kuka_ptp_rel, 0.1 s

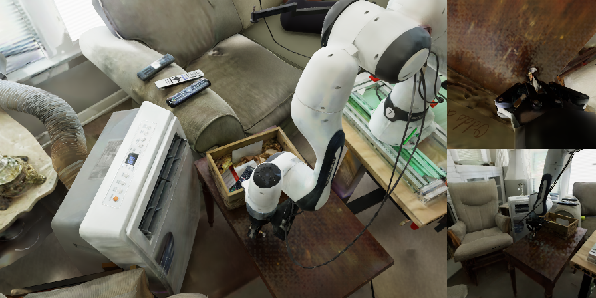R joints 4 53 2 -116 -11 169 67, 534 67 17, 0 0 -100, 77 64 0, 15. Camera 806 404 1023, -25 -55 -80, -91 42 0

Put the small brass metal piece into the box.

PTP_REL {A1 -0.25, A2 -2.27, A3 0.28, A4 -1.46, A5 0.03, A6 -0.87, A7 -0.05}
GRIP(0.0)
